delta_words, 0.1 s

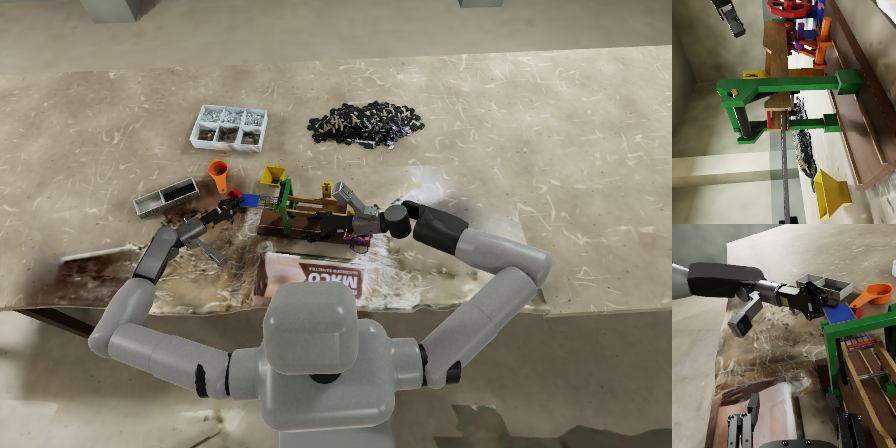R -88 975 522, -93 34 11, 20 25 95, 63. L -307 1034 649, 79 2 62, -4 100 1, 2. Camera 1145, -1 88 48, 100 1 0

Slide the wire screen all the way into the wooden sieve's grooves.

R tipaway 0 open 1 L right 1 down 5 tipaway 0 close 2
